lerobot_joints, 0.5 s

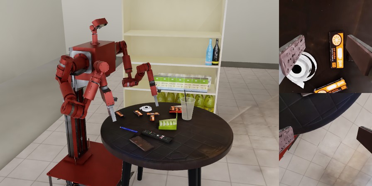R joints 156 -49 -105 -113 80 141 11, 316 -409 217, 21 5 -98, 61 -79 9, 94. L joints -111 -111 137 -101 13 125 -64, 406 185 85, 21 8 -97, 37 -93 0, 60. Camera 946 -1676 871, -32 88 -34, 94 34 0
{"right_j1.pos": 156.3, "right_j2.pos": -48.8, "right_j3.pos": -104.7, "right_j4.pos": -112.9, "right_j5.pos": 79.6, "right_j6.pos": 141.4, "right_j7.pos": 11.0, "right_grip.pos": 100, "left_j1.pos": -111.1, "left_j2.pos": -111.1, "left_j3.pos": 136.9, "left_j4.pos": -100.8, "left_j5.pos": 13.0, "left_j6.pos": 125.2, "left_j7.pos": -63.9, "left_grip.pos": 64}

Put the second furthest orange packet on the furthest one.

{"right_j1.pos": 156.3, "right_j2.pos": -48.8, "right_j3.pos": -104.7, "right_j4.pos": -112.9, "right_j5.pos": 79.6, "right_j6.pos": 141.4, "right_j7.pos": 11.0, "right_grip.pos": 100, "left_j1.pos": -112.3, "left_j2.pos": -111.2, "left_j3.pos": 143.8, "left_j4.pos": -95.2, "left_j5.pos": 9.7, "left_j6.pos": 122.0, "left_j7.pos": -75.5, "left_grip.pos": 64}
